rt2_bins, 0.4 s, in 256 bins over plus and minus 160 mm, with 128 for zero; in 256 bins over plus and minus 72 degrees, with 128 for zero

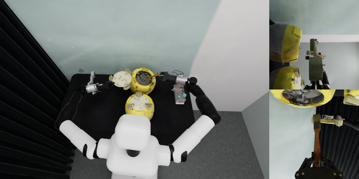R 576 -158 363, 27 96 -7, -96 26 -9, 18. L 540 183 288, 27 -96 5, -1 5 100, 4. Camera -179 -13 1346, 53 2 -85, 4 -100 0

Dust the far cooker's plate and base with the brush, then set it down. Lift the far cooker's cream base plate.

0 131 128 102 128 128 130 255 128 128 128 128 128 128 255
